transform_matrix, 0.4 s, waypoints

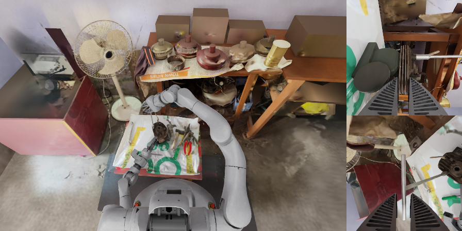R 678 197 407, 33 60 -73, -45 -58 -68, 30. L 606 149 126, 89 -45 0, 0 0 100, 23. Camera -93 -32 1290, 63 3 -78, 1 -100 -3
right matrix: 0.830 -0.453 0.326 0.678 -0.552 -0.578 0.601 0.197 -0.083 -0.678 -0.730 0.407; gripper: 0.030
left matrix: 0.453 -0.002 0.891 0.606 0.891 -0.003 -0.453 0.149 0.003 1.000 0.001 0.126; gripper: 0.023

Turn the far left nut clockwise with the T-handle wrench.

right matrix: 0.830 -0.454 0.324 0.679 -0.552 -0.579 0.600 0.201 -0.085 -0.677 -0.731 0.403; gripper: 0.000
left matrix: 0.454 -0.003 0.891 0.606 0.891 -0.005 -0.454 0.149 0.006 1.000 0.000 0.126; gripper: 0.000
